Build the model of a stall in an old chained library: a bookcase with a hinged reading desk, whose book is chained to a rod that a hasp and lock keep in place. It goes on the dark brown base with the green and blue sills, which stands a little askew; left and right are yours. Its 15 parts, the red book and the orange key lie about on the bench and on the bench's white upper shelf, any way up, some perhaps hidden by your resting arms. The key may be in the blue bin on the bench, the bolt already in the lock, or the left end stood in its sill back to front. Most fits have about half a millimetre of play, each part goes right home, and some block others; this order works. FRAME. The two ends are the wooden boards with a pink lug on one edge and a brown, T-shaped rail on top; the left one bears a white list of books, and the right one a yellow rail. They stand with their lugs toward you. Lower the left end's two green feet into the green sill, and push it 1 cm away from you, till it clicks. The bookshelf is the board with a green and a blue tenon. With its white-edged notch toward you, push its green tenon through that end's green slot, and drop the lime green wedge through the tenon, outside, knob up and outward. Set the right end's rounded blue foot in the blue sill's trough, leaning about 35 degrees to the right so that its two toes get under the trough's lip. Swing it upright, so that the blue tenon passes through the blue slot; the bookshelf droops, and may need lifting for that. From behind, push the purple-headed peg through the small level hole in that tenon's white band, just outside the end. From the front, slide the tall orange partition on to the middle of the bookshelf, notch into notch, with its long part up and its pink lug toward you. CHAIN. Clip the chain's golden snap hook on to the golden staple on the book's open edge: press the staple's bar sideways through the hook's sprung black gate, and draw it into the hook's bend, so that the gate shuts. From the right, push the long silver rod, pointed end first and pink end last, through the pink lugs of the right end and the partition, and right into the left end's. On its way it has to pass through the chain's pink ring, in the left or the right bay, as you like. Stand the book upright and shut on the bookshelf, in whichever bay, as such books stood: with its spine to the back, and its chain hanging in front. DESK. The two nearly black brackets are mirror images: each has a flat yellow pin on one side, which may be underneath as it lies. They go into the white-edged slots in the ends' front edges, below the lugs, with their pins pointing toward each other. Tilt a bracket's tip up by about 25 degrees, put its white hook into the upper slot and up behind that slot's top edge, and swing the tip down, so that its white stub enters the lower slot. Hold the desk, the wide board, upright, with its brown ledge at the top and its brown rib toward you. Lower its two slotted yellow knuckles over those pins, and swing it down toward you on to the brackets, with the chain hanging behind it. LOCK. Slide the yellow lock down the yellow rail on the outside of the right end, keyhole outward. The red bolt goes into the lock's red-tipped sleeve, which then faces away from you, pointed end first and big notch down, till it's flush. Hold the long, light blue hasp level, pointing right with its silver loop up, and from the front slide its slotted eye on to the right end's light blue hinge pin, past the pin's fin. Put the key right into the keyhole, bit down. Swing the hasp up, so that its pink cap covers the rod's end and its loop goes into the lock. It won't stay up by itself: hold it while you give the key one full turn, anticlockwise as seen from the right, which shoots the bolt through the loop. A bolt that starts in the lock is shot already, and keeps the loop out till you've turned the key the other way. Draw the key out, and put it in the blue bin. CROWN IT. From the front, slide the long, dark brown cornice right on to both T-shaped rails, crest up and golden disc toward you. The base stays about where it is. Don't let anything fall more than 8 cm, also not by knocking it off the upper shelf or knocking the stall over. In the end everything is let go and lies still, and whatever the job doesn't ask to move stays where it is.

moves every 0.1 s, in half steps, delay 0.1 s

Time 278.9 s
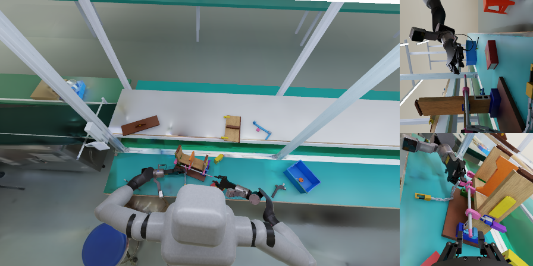C561 R524771321416525548531451581025e609724222 L478776335600499509501600500011e386729272

R506496497
R506498497
R506498499
R506496499
R506498497
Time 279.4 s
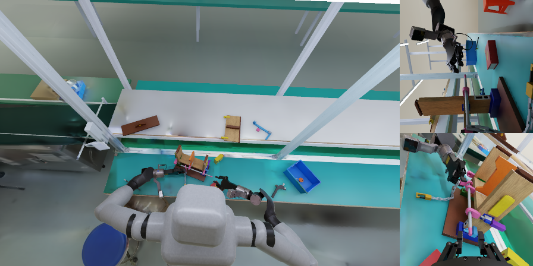C561 R525771320416525548531451581025e609723222 L478776335600499509501600500011e386729272

R504498498
R506498497
R506496499
hold
hold
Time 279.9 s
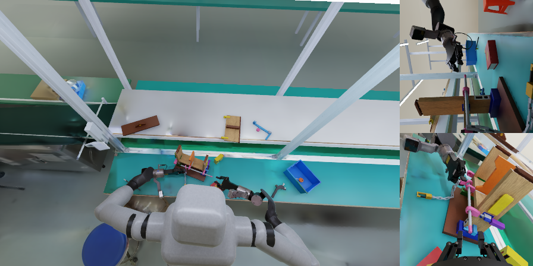C561 R526770320416525548531451581025e610722222 L478776335600499509501600500011e386729272

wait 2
R509508511e499508510
R525526534e498520528
R530532542502502502500e499522534
R516516527e500514520
R503504508
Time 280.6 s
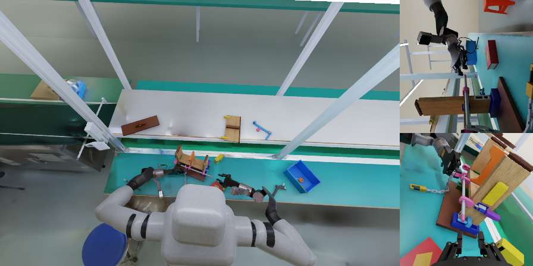C561 R531774325416524548532450581025e610724226 L478776335600499509501600500011e386729272

hold
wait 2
R489502507
R479506512
R475508514
R477506512
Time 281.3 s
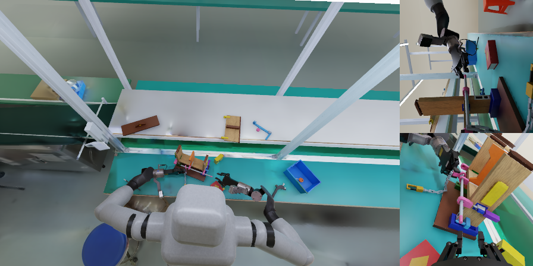C561 R528775327416524549533451581025e609727227 L478776335600499509501600500011e386729272

R479504510
R479502510
R479502510
R481500508
R480500506
